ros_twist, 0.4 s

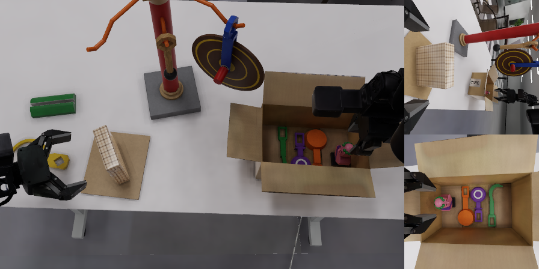R 475 -254 129, 1 0 -100, 100 1 1, 41. L 399 302 95, 45 -83 -34, -88 -47 0, 107. Camera 137 33 861, 40 4 -91, 9 -100 0

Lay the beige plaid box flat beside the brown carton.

right_twist: {linear: {x: 0.000, y: 0.000, z: 0.000}, angular: {x: 0.00, y: 0.00, z: 0.00}}
right_gripper: {position: 0.042}
left_twist: {linear: {x: 0.045, y: -0.082, z: -0.035}, angular: {x: -0.02, y: 0.01, z: 0.00}}
left_gripper: {position: 0.107}
